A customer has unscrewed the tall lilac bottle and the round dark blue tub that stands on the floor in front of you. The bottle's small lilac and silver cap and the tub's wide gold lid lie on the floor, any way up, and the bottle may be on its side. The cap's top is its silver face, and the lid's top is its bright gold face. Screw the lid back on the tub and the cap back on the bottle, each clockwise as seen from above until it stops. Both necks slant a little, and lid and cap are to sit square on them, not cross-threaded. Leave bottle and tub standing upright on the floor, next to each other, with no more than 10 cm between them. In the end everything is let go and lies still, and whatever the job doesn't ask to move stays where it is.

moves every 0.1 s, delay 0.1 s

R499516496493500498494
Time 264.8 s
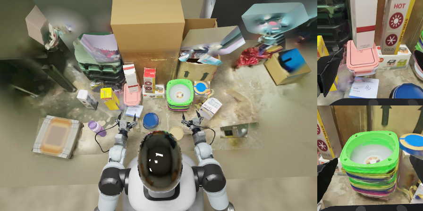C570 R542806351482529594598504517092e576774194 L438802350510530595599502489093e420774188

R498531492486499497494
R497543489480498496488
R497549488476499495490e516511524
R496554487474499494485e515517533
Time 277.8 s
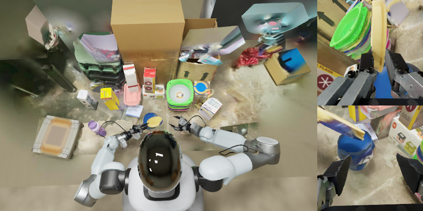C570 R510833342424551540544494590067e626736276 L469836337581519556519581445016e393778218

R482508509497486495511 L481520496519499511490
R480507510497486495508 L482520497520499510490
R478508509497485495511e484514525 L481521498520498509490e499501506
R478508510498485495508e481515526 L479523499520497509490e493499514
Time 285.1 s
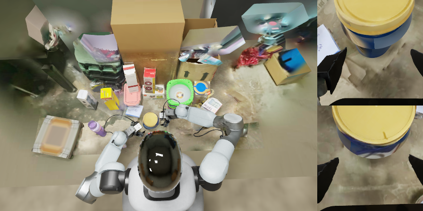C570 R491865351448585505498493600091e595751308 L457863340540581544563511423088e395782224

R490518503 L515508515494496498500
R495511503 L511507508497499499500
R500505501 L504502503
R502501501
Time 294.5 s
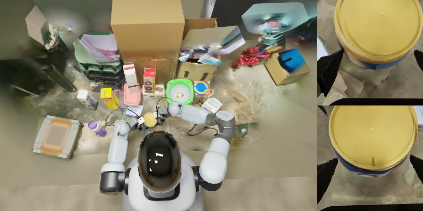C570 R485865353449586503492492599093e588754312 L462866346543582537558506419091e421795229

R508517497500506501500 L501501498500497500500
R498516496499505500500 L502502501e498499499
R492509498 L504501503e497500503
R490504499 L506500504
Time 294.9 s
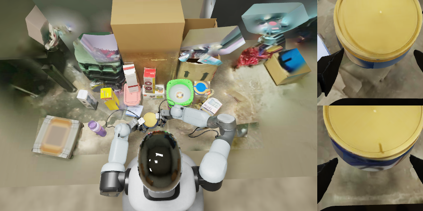C570 R484870352449586505498493600093e588756310 L463866347542582539560507420091e421794229

R494501501 L505499504500504500500
R497500500 L504499503500508500500
R498500498 L501500503500512501500
R498500498 L501500503500514501500
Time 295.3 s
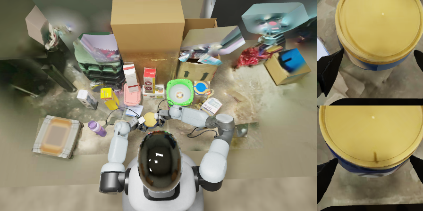C570 R484870353449586506498492600093e587757310 L463866348544582535553507415091e417794234

R498500498 L500500504500518501500
R498500498 L500500504500520501500e476493534
R498500498 L500500505500521502500
R498500498 L501501505500521502500
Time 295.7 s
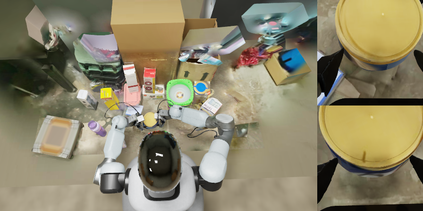C570 R484870353449586506498492600093e587757310 L462865351551584521525509404091e409791247

R498500498 L501501505500521501500
R498500498 L502501504500521501500
R498500498 L502500504499521502500e486485542
R499500499 L502500504499522502500e487483543
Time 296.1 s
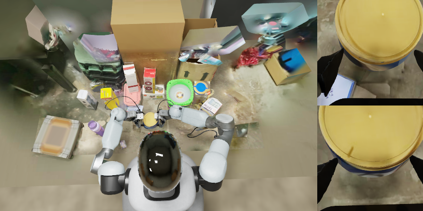C570 R484870352449586506498492600093e587757310 L462865354553585508500510401092e406788261

L502500504500522502500
L503501504500521502500
L504501504499521501500
L504501503499520501500e501481541
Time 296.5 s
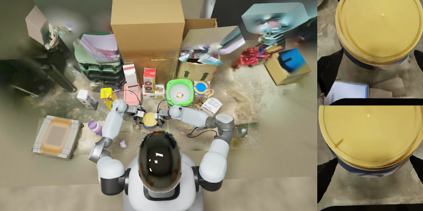C570 R483870352449586505498493600093e587757310 L463865357551586493469511406092e404782276

L504501502499517502500e498479536
L503502501500516502500
L503501501500514501500
L504501500499511501500
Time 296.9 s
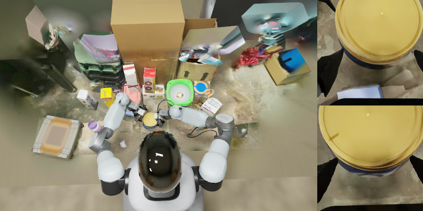C570 R483870352449586505498493600093e587757310 L463864359546587483449510415092e405776288

L505501498499506500500e501490515
L505502497e496492508
R504500499 L497502499
R509500499 L492502502
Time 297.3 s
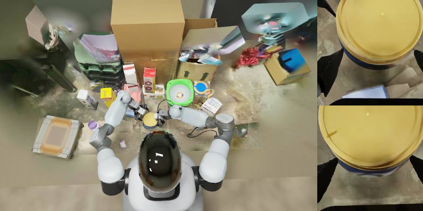C570 R484870352448586505498493600093e588757309 L464864359546587480445510417092e405773293

R511499499502500503500 L489502502497498499500
R512499499503500504500 L488501500495494497500e491489507
R513498499504500506500 L485501500494490494500e487488504
R512495500505499509500 L477503499492488494500
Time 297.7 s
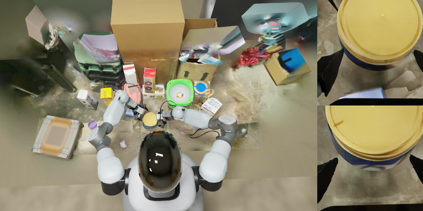C570 R486869351443582508497489599093e593757306 L462864360553582479452509413091e404772293

R512495499506500511500 L480504496490485491500
R511495499506500512500 L485503493489482489500
R507495497506500512500 L487504490488482489500e492501492
R507496500507500512500 L488504489488482490500e491501492
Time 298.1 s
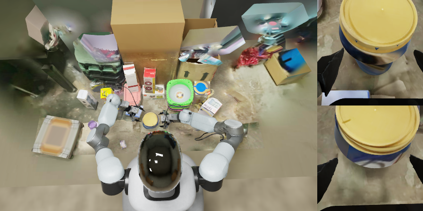C570 R488866351429569513499480598093e599758300 L458864357570569482474501403091e402772291

R507497500506500510500 L489505491489484492500
R509499501505501509500 L491504491490486492500
R508498502505501507500 L493503493492489493500
R509500501504500505500 L495502495494491495500
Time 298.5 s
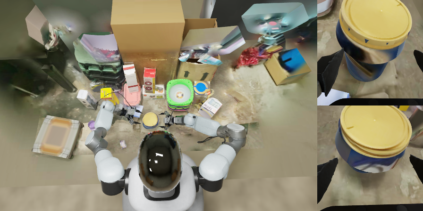C570 R488864350419557518502472596093e602760296 L455865354581558489494490401091e401773288

R506500502502500502500 L497502497497495497500
R506502504 L497501498e497497502
R505501504 L497500500e496495503
R504501503 L496501500
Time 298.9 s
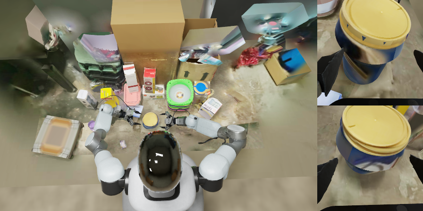C570 R489864349418554518502471596093e602760294 L455865353583555491498487401091e400774287

R504501503 L497500500
R504501503 L497500501
R505501503 L497500500
R505501503 L497500500
R504501503 L497501500
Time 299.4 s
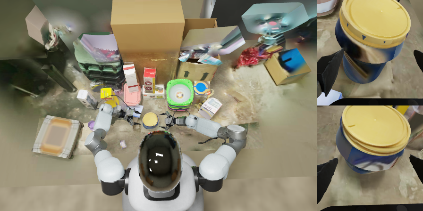C570 R489864350418554518502471596093e602760294 L455865354583555491498487401091e400773287

R503501502 L497501500
R503501502 L498500500
R503500502
R503500502
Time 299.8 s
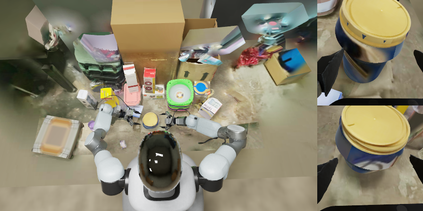C570 R489864350418554518502471596093e602760294 L455865354583555491498487401091e400773287

R503500502 L497501500
R503500502 L497501500
R503501502
hold
hold
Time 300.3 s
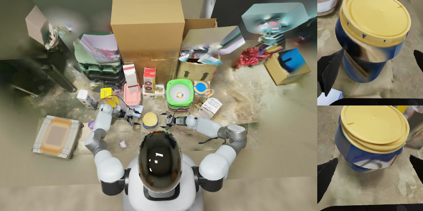C570 R490864350418555519503471596093e601761295 L455866354583555491498487401091e401773288

hold
R496504502 L504504500
R489509504 L510508500
R485508503 L515507500
R484506501 L516505500
R488504501 L513502499
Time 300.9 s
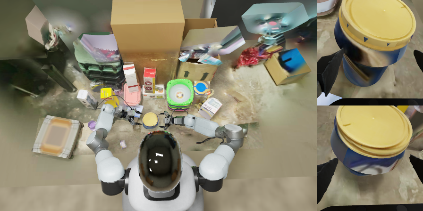C570 R485867352418555519503471596093e598763296 L459867354583555492498488401091e402774288

R488502500 L512501497e499498502
R491501500 L508500498e498496503
R493499500 L503500498
R493499499 L504499500
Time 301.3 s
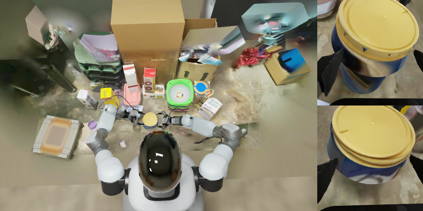C570 R482867352419555519503471596093e596764297 L462868354583555491498487401091e401773288

R492498499 L506498499
R492497499 L508498499
R493497499 L510497499
R493496498 L511496498e498496503
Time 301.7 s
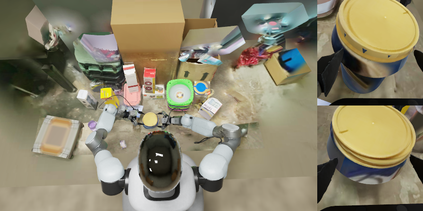C570 R482867352419555519503471596093e596764297 L462868354582556492499487401092e400773288

R493496498 L512496498e498496504
R493496498500500501489 L511496498499502499491
R493496499500500501489 L511496498499502498490
R493495499501500501486 L512496498499501498487
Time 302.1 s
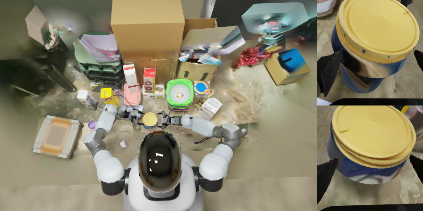C570 R482867352419556519503471596092e597764297 L462867354582557492499487401092e399772288

R494495498502499501487 L512496498499501498488
R495495498502499501483 L512496498498501498484
R494495498502499502484 L512495498498501498486
R493495498502499502482 L512495498498501498483
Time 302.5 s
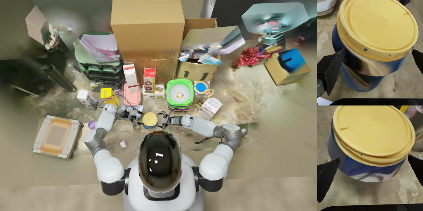C570 R483867352420556520503469595087e597763297 L461867354582557491500485401086e399771289

R493495498502500501483 L512496498498502498485e504496509
R493495498503500501480 L512496498497502497482e505496510
R492494498503499502482 L512496497497502498484
R492494498503499502479 L513496497498501498482
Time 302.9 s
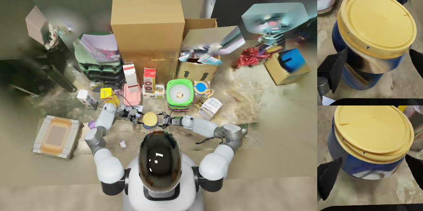C570 R484867352420556522503467594081e598763296 L460867354582557489499482402079e400770292

R493492497503499502482 L514496497498501498484
R492493497503499502480 L514497497497502498482
R492493497503499502482 L517496498497502497484e511500510
R491494497502499502485 L517497498498501497487
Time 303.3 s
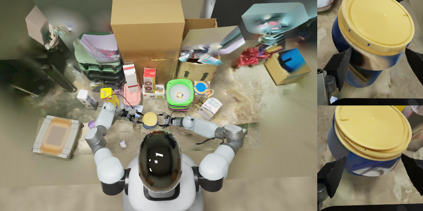C570 R486867352420555524503463593073e599763295 L459866354582556487499479402072e400769293

R489494496501499502485 L515498496499502498487
R489494496500499502486 L515498496499502498488
R490494496 L515498496
R490494496 L515498496
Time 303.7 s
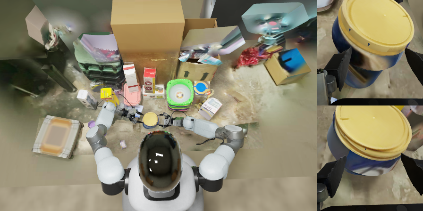C570 R486867352420555525503463593073e600763295 L459866354582556487499478402071e401769294

R490494496 L515498496
R489494496 L515498496
R489494496 L515498496
R489494496 L515498496
R489494496 L515498496
R489494496 L515498496
R489494496 L515498496
R489494496 L515498496
R489494496 L515498496
R489494496 L515498496
R489494496 L515498496
R493496496500498502514 L512500497500501498514
R497499496 L508503498
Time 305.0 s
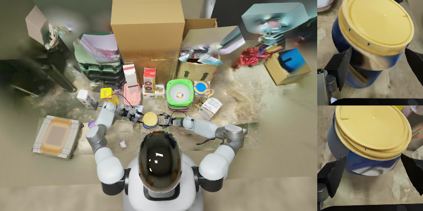C570 R486866352420555525503463593073e600763295 L459866354582556487499478402072e402769295

R502499496 L502503499
R509501497500500501493 L492504500499501499493
R513500497497500501500 L487502499502501499500
R512498496495499501500 L486500501505499500500
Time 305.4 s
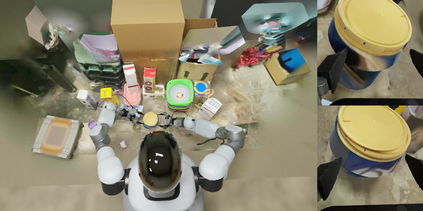C570 R488866351418553523503464593078e601762294 L459867354583554485496480402076e405769296

R510496497495499502515 L486498499506500499516
R510495499495499502517 L489497497506501499519
R508498499496499501513 L496498499503500499515e490496497
R504498501499500500505 L498499499501500500506
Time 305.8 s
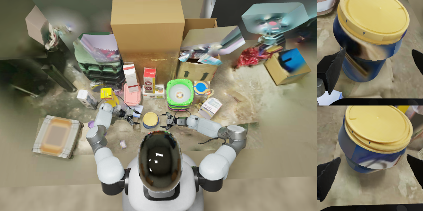C570 R491864350417553518502471596091e602761294 L454866354584554490497487401091e401769294

R500499500
hold
hold
hold
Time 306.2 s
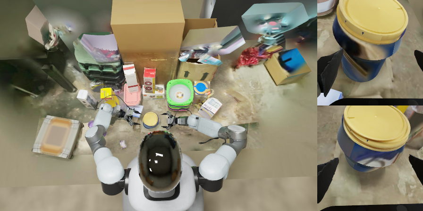C570 R491864350417553518502471596091e603760294 L454866354583554490496487401092e395766291

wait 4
L491502489500498506500
L483503479500497513500
L478502462500497518500
L484499457500497520500
L480499448499496524500
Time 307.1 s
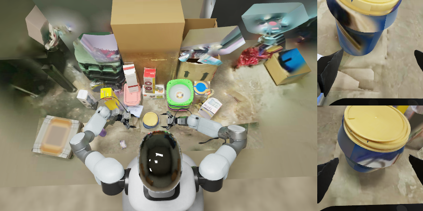C570 R491864350417553518502471596091e603760294 L441869344566575496509487401092e378757278

L477499446500495526500
L477499444500495526500
L476500444499495526500
L478500449499495525500
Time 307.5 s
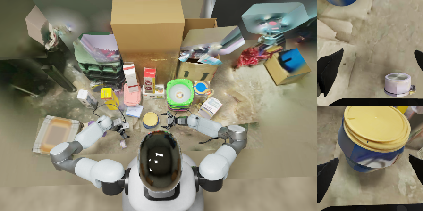C570 R491864350417553518502471596091e603760294 L424871321524597501526495404092e364743265

L479501453499496523500
L484501461499497518500
L486501468499497515500
L489499484500498509500
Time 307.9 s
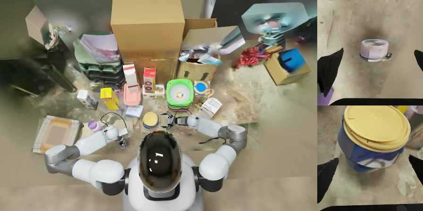C570 R491864350417553518502471596091e603760294 L419871308503600501533500405092e363735267

L488499491500500507500e506475534
L491499495499501503500
hold
L503500500
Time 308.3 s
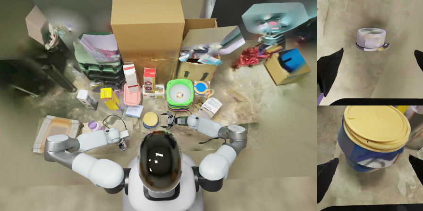C570 R491864350417553518502471596091e603760294 L416871306498600501532501405092e363729276

L502501500
L502501500
hold
hold
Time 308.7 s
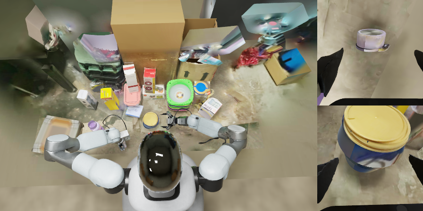C570 R491864350417553518502471596091e603760294 L416871306498600501532501405092e364729276

hold
L498509500
L495518501
L491529500500501501500
L488534501
L490532501e512513516
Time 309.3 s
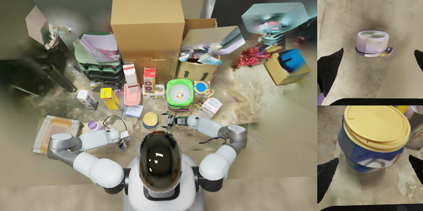C570 R491864350417553518502471596091e603760294 L415881307499600500531501405092e366733280

L490529502500501501500e512512516
L494526502
L495525501
L497524499
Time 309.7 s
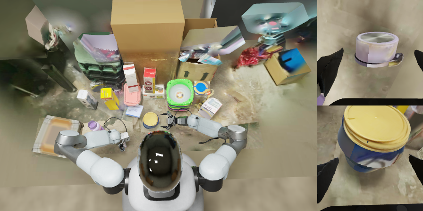C570 R491864350417553518502471596091e603760294 L413893307499600500530500405092e371739285

L498523501
L498514502501500501460
L498505502501500501460
L499500501500500500460e502498504
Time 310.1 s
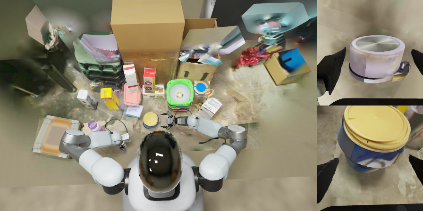C570 R491864350417553518502471596091e603760294 L413898307498600501530501405067e374743286

L500500501500500500460e502498504
L499500502501500500460
L499500501500500500460
L499500500500500500460
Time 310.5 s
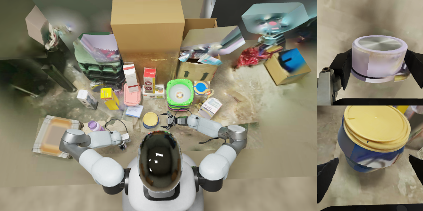C570 R491864350417553518502471596091e603760294 L413898307498600500530501405065e374743287

L499500501
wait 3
Le502497506
Le502497506
hold
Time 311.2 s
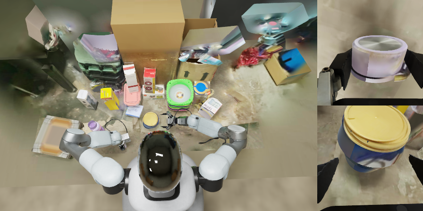C570 R491864350417553518502471596091e603760294 L413898307498600500530501405065e374742288

hold
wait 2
L501489500500498500490
L502478500500496500490
L505479500500488500490
